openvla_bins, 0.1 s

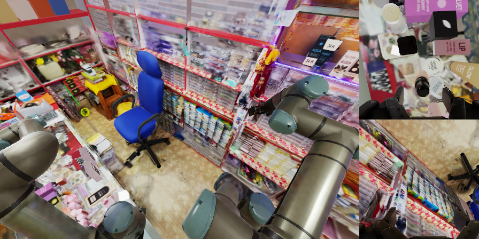R 402 -26 732, -2 24 97, -100 3 -3, 87. L -878 245 848, -1 69 73, -80 43 -42, 62. Camera 925, 1 -69 -73

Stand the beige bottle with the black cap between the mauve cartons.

128 128 128 128 128 128 254 128 131 132 128 128 128 181
